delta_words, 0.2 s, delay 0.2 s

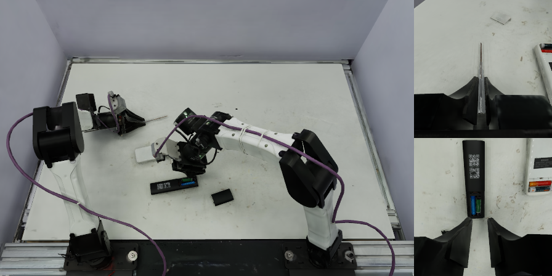R -55 863 404, -49 86 -11, -18 2 98, 25. L -233 922 621, 94 17 30, 31 0 -95, 12. Camera 939, 0 86 51, 100 0 0

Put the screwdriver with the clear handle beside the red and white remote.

R left 1 down 14 away 1 tipaway 1 cw 1 tipright 1 close 1 L left 6 down 4 near 1 tipnear 1 ccw 1 close 12
